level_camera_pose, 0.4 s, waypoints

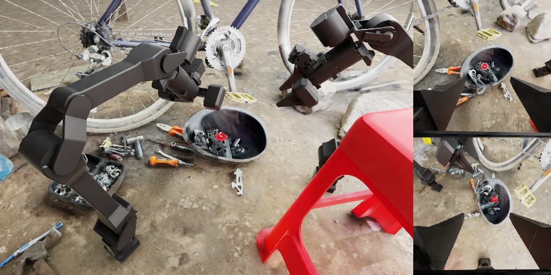R 208 323 558, -64 74 21, 31 0 95, 86. L -16 367 590, 36 75 55, 88 -8 -47, 86. Camera 632, 0 65 76, 100 0 0
R552581389436574521531500595086 L496592398536575555588492453086

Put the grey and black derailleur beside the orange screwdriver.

L495611406519595524598483490086
